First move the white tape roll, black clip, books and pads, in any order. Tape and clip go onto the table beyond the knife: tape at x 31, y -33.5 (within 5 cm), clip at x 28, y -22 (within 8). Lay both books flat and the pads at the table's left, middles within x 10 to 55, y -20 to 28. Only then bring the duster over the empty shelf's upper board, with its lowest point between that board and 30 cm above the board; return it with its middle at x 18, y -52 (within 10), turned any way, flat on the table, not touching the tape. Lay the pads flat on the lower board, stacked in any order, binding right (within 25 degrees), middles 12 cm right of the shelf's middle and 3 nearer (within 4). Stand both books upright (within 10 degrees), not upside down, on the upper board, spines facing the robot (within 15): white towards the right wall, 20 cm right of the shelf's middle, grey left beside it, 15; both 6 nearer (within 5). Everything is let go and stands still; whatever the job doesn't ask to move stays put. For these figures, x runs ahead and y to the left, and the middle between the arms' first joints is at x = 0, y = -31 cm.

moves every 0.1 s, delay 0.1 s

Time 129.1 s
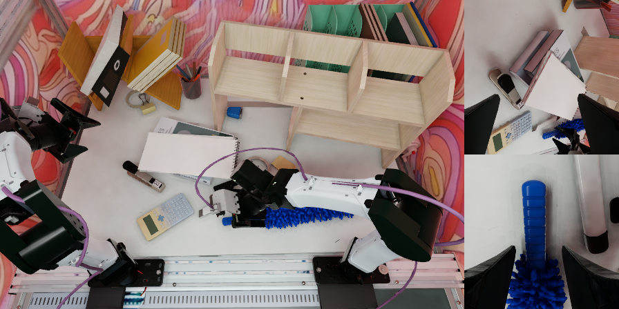C560 R508705314453588496486497599056 L400662361527564572559430540094

R497510496497499500500
R497508496
R497508496497499500500
R498508495497499499500
R498508495497499499500
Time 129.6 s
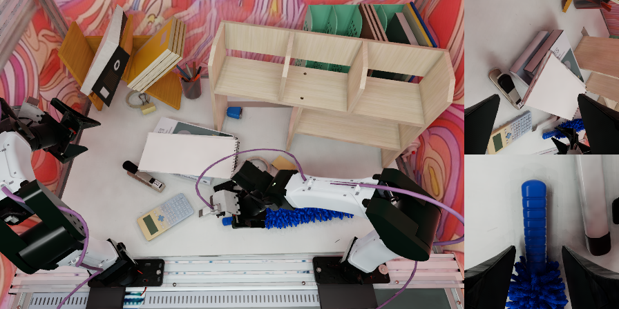C560 R508706314452588496486497599056 L400662361527564572559430540094

R499508495497499499500
R499508496497499499500
R499508496497499499500
R498508495497499499500
R498508495497499499500
R498508495497499499500
R499507496497499499500
R499507496497499499500
R499506496
R498504496
R498504496
R498504497
R498504497
R498503497
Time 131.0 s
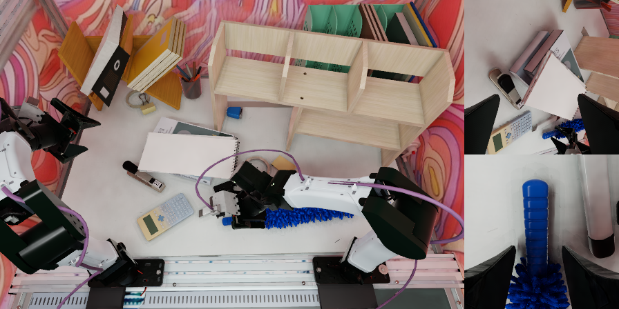C560 R508708314453588495485498599056 L400662361527564572559430540094

R498502498
R498501498
R498501499
R498501499
R498501499
R498501498499500501460
R498501498499500501460
R498501499499500501460
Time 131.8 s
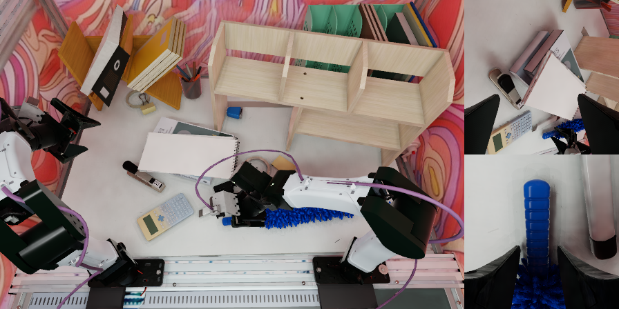C560 R508708314453588494485498599034 L400662361527564572559430540094

R499502499499500500477
R499502499499500500478
R499502498499500500478
R509483503503502496490
R518464508506504493490
R520444515511505493490
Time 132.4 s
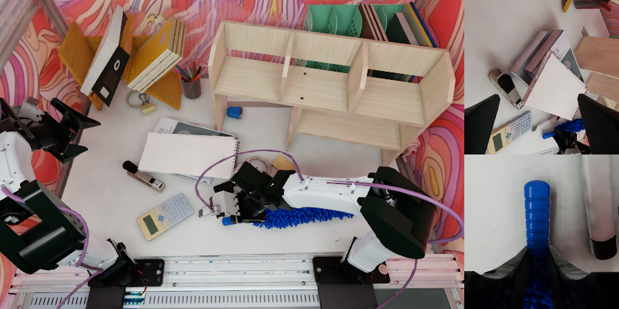C560 R509708314454589494485499599022 L400662361527564572559430540094

R517426524516506495490
R514420529521506497490
R518423531523506496490
R523429530525506494490
R525430530527506494490
